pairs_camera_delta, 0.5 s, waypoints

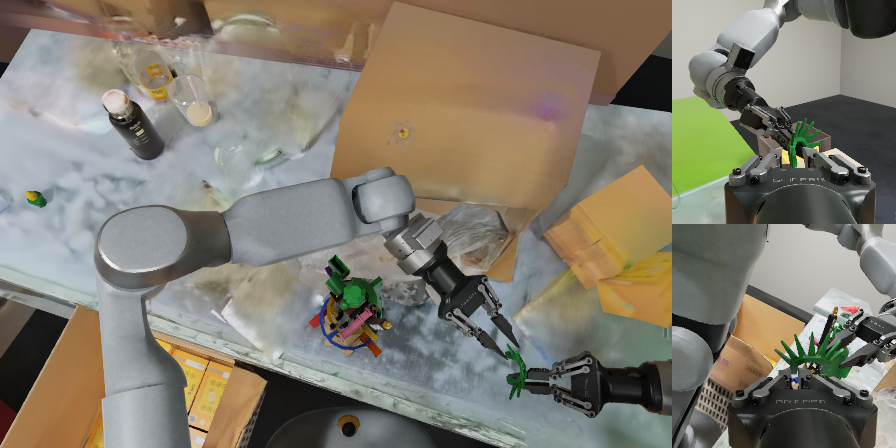R 277 241 815, -94 5 35, -5 -100 0, 9. L 262 188 801, 67 74 -1, -73 66 -18, 25. Camera 1158, 0 -34 -94

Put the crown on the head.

R: position x=+0 y=+0 z=+0 rotation rx=+0.1 ry=+0.0 rz=+0.0 grip=+13 | L: position x=+2 y=+1 z=+0 rotation rx=-0.1 ry=-0.1 rz=+0.0 grip=-25
